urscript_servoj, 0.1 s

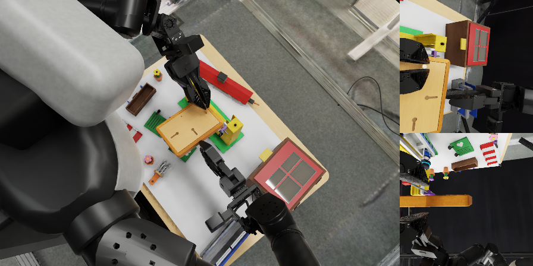R joints -76 -63 133 -101 56 -20 -46, 235 -97 267, 1 98 -19, 7 19 98, 46. L joints -22 48 -44 -125 30 44 -43, 315 -10 295, -5 -80 -59, -99 -6 15, 6. Camera 117 -236 1142, 15 19 -97, 78 -62 0
servoj([-1.3203, -1.0924, 2.3257, -1.7631, 0.9751, -0.3457, -0.8061]) # right
rq_move(129) # right
servoj([-0.3921, 0.8399, -0.7596, -2.1746, 0.5223, 0.7720, -0.7441]) # left
rq_move(238) # left

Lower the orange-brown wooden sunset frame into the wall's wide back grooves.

servoj([-1.3109, -1.0773, 2.3208, -1.7725, 0.9642, -0.3311, -0.7930]) # right
rq_move(127) # right
rq_move(255) # left
